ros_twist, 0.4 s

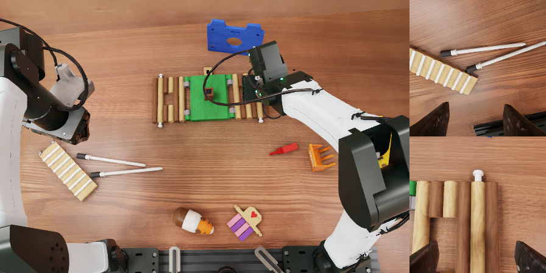R 443 -118 59, 52 1 -85, 3 -100 1, 62. L 266 299 213, 1 0 -100, -32 -95 0, 47. Camera 50 10 786, 33 3 -94, -1 -100 -4

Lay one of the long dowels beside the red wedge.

right_twist: {linear: {x: 0.000, y: 0.000, z: 0.000}, angular: {x: 0.00, y: 0.00, z: 0.00}}
right_gripper: {position: 0.062}
left_twist: {linear: {x: -0.005, y: 0.003, z: -0.036}, angular: {x: 0.07, y: 0.04, z: -0.23}}
left_gripper: {position: 0.047}
